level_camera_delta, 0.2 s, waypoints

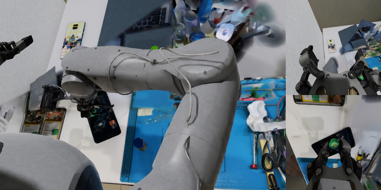R -392 764 361, -37 93 1, 5 0 100, 31. L -533 547 517, 29 34 90, 96 -3 -29, 121. Camera 820, -25 86 44, 96 27 0

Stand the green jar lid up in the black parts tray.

R498510498500500500490
